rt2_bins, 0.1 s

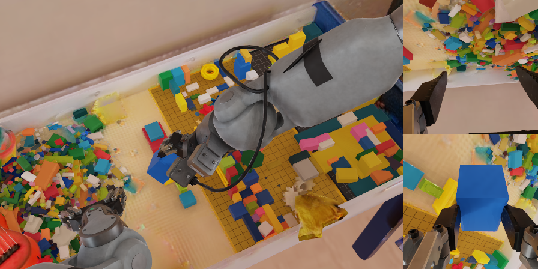R 544 51 106, 45 30 -84, 64 55 54, 42. L 530 222 123, 76 2 -64, -2 100 0, 71. Camera 65 198 952, 50 -23 -83, -42 -91 0

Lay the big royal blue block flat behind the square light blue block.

0 122 127 127 117 126 139 255 128 128 128 128 128 128 72
